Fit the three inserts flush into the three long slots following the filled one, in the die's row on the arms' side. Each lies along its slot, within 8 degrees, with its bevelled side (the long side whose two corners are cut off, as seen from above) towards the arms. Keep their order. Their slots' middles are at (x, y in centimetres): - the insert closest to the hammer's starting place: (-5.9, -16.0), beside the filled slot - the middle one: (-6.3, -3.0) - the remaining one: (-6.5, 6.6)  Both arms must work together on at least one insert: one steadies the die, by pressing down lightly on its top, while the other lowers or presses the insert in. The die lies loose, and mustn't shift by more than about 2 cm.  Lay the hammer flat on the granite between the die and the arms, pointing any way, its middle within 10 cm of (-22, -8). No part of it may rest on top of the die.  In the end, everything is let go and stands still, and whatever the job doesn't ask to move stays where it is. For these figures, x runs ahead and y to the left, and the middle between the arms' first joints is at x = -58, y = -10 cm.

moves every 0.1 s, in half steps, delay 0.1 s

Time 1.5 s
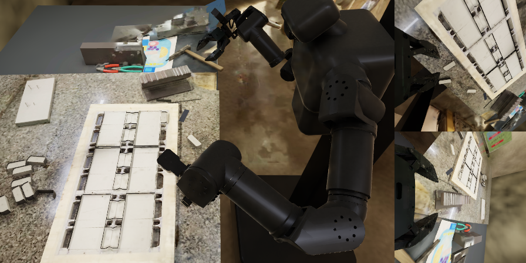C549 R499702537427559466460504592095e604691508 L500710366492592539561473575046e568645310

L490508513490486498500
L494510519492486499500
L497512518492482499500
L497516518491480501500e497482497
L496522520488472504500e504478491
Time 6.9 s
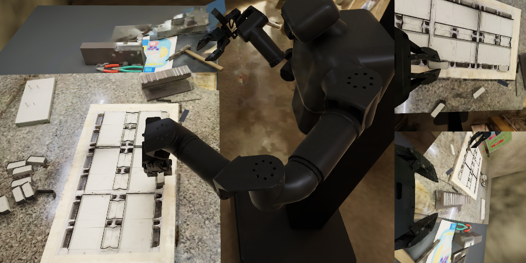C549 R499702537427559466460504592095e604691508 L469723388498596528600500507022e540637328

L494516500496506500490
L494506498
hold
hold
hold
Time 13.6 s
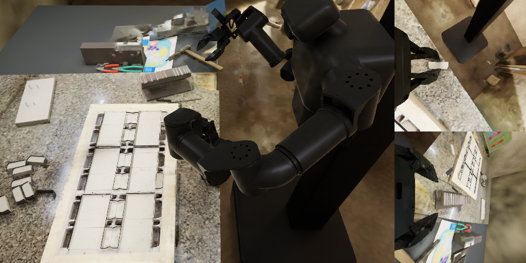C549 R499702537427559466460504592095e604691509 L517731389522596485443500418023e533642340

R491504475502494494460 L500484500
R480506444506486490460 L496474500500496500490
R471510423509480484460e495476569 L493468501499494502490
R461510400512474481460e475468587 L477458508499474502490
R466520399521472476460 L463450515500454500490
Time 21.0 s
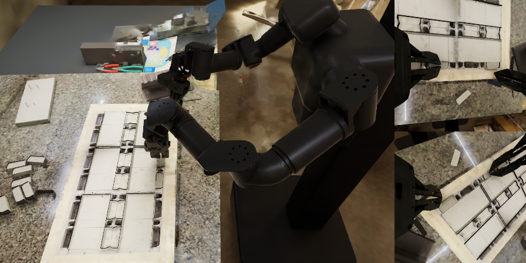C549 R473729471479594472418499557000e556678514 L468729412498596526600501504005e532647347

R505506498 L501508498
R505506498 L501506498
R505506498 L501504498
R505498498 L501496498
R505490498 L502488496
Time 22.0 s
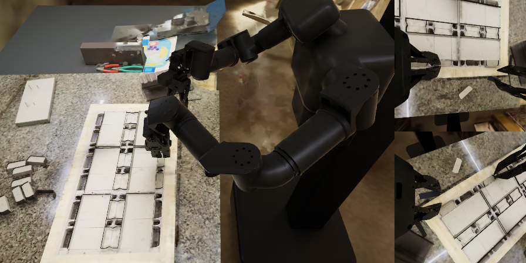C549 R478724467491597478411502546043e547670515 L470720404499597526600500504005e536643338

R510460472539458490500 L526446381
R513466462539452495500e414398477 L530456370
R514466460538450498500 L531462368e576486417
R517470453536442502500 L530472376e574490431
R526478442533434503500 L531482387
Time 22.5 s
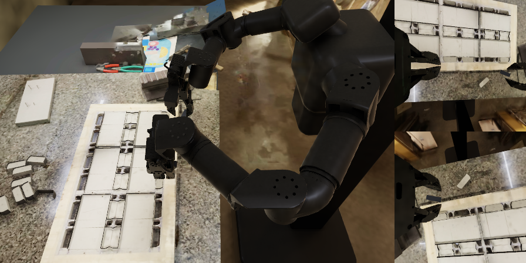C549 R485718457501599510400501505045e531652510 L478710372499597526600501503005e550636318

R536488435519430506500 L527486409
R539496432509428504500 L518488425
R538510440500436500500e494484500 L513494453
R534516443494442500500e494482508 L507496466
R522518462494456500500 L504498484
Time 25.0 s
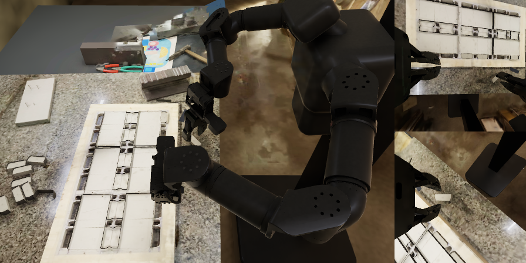C549 R497729436491599510424500435045e527647506 L483707355499597526600500504005e562633309

R503526499
R501518498
R499508497500500500464
R499504497499500502464
R499502497499500502472
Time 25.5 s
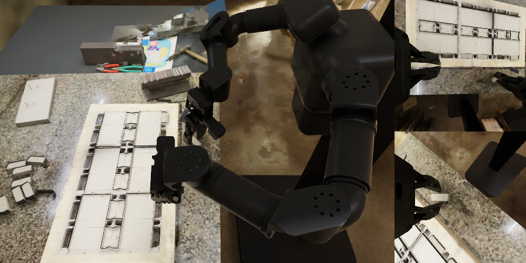C549 R497733436491599511424500435022e528649505 L483707355499597526600500504005e562633309

R501500498500500500487
R501500498500498500487
R501500498500498500487
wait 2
R502492501
R500484500
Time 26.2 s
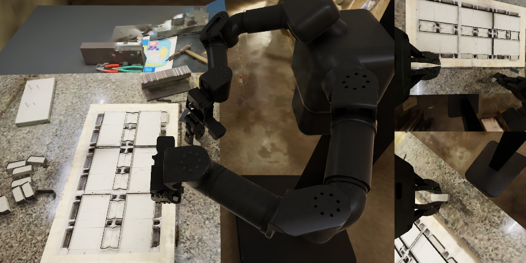C549 R497733436490599510425500434022e527648505 L483707355499597526600500504005e562633309

R497472501500498500490
R493462501501494503490
R481452503505474509490
R472448506510456513490
R462456513510444517490
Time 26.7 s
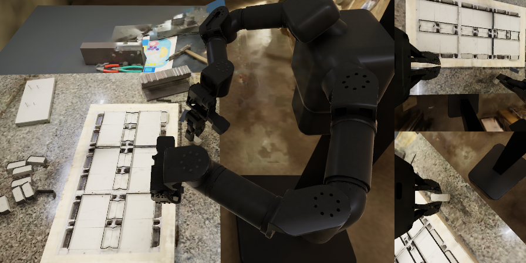C549 R496724436485598512438500421023e526642508 L483707355499597526600500504005e562633309

R458464513509438519490
R459472515508438518490
R458476513505438519490
R459482515502438516490
R461486516501438513490
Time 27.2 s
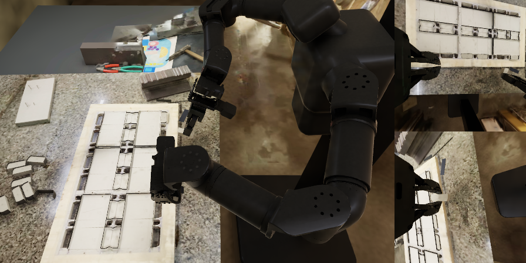C549 R489719436466594500495499400023e526630516 L483707355499597526600500504005e562633309

R456486518502440512490
R456488517501440509490
R454488516500440504490
R456492518501440503490e500472504
R454492516504444502490e496478490
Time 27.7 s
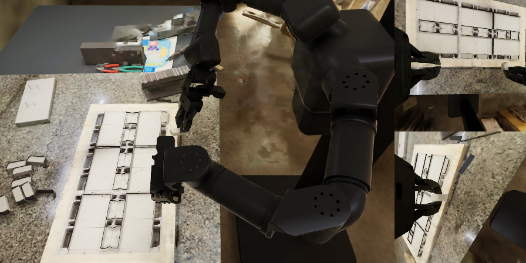C549 R481719439469593479553499415022e527620520 L483707355499597526600500504005e562633309

R461494510503448497490
R462494502505448498490
R465498507510450498490
R470500505510450496490
R468500504512450496490
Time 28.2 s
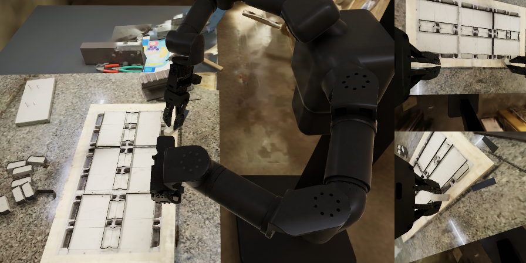C549 R474720441487595472587498451022e524615512 L483707355499597526600500504005e562633309

R470504505514452497490
R472506504513452499490e488494452
R476508505513456499490e490502457
R479512504513462499490
R484516502513468501490
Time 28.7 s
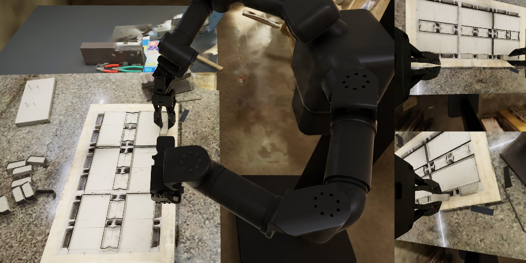C549 R468722443499598481600499490022e521613501 L483707355499597526600500504005e562633309

R486516503510472502490
R491512501506482500490
R495512502504492500490
R499508497e499514502
Re501512507
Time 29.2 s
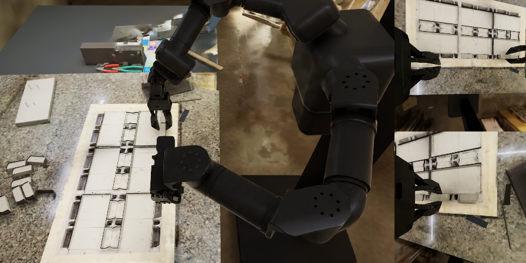C549 R466725444501599488600500504022e520614496 L483707355499597526600500504005e562633309

R502500494
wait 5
R502504501
R504508502
R502512501
R500514500
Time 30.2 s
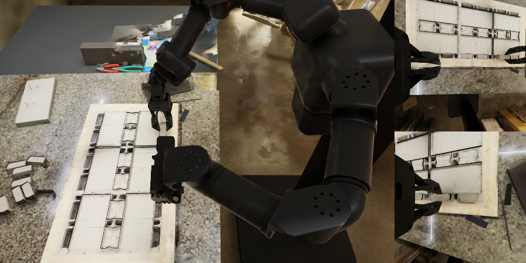C549 R467727444502599487600499504022e520616497 L483707355499597526600500504005e562633309

R497514501
R498512499e500520506
R498510499e501518507
R503508497
R500504500
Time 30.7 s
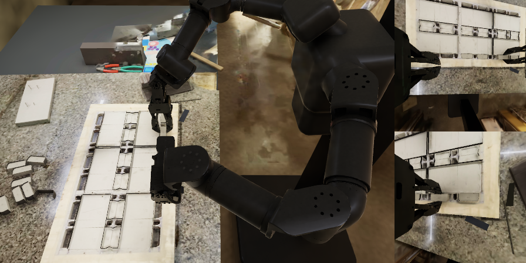C549 R467729444501599487600499505022e520619497 L483707355499597526600500504005e562633309

hold
hold
hold
R500500500500500500516
R500500500500500500516
R500500500500500500513
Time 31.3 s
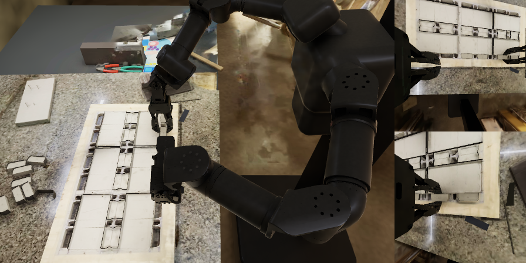C549 R467729444501599487600499504032e520619497 L483707355499597526600500504005e562633309

R500498500500500500506
R500492500
R500486500
R498474504499502502525e501494518
R498466506497502501525e503490523
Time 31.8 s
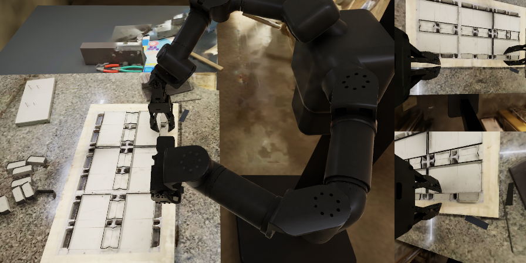C549 R467727444501599487600500504042e521617500 L483707355499597526600500504005e562633309

R504446528496512498519
R505426552498522499507
R500420584496534505500
R504428606494544504500
R510442623495548502500
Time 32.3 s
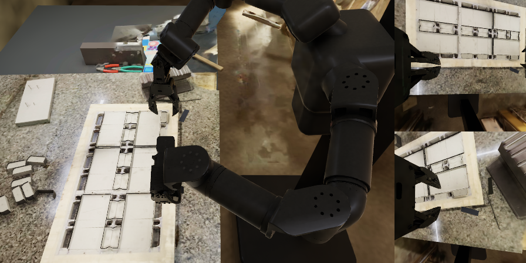C549 R470712460498599484598499480061e526611515 L483707355499597526600500504005e562633309

R509450620494548504500
R512462624494550504500
R513468626494552504500
R512474628494552504500
R512478628496552505500
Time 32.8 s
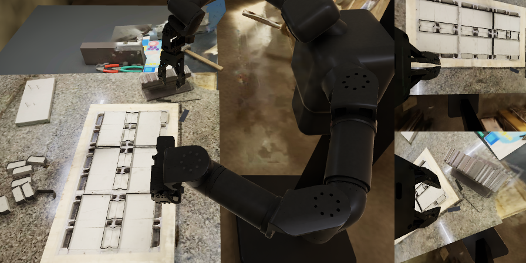C549 R473703491488598483579499439061e540609538 L483707355499597526600500504005e562633309

R514482629496552505500
R514486629496552505500
R514490634496552505500
R517494632496552505500
R517498632498554506500
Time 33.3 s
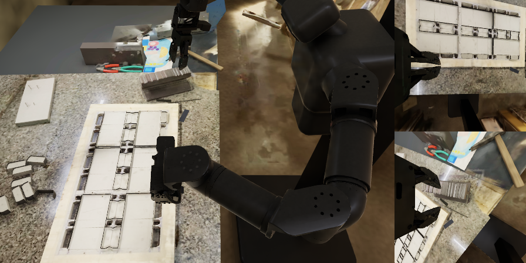C549 R476701524477597488543499410061e557612553 L483707355499597526600500504005e562633309

R517500632498554506500
R517506632498554506500
R518512633500554506500
R523518633500552504500
R526524632500552504500
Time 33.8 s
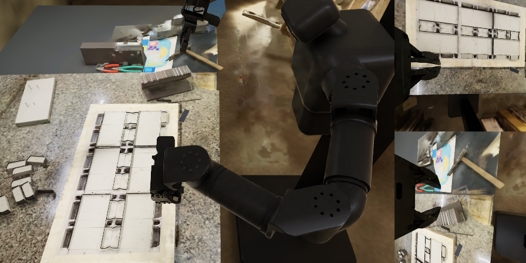C549 R479702557468595501497499400061e570616559 L483707355499597526600500504005e562633309

R524528631500552504500
R526534630501552503500
R525544627502550501500
R526554625502550501500
R525564608504544502500e484530496
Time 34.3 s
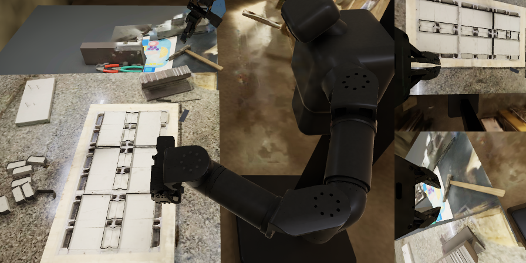C549 R483710590467593516452498412061e574619560 L483707355499597526600500504005e562633309

R523572592504536500500e477536493
R522580557502524496500
R519578534500514496500
R506552511
R507536503
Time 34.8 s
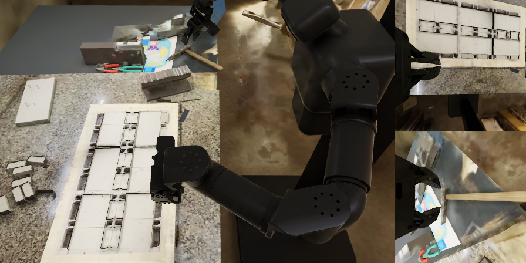C549 R486725605471593524435500424061e569625558 L483707355499597526600500504005e562633309

R502518496
R503508497
hold
hold
R501512498
R502520496
